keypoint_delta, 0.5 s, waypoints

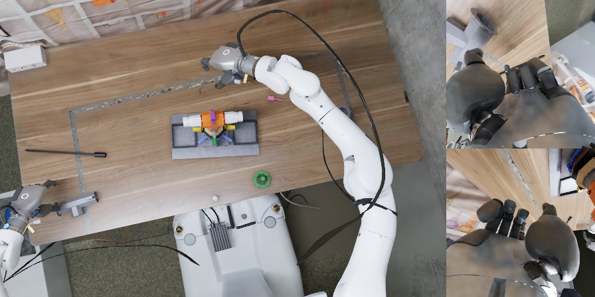R -28 1147 421, -21 98 -7, 50 4 -87, 49, tips -55 -130 241, -52 -191 240, -11 -127 172, 11 -127 167, 23 -134 139. L -573 1301 49, -4 100 1, -28 -2 96, 59, tips -80 131 220, -79 203 222, -32 148 127, -13 151 125, 2 166 111. Camera 1384, 0 99 16, 100 0 0

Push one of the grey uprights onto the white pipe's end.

R500500500498500504502500496t500500500i500500500 L489507455518499511524499503t500501500i500500500r500500500
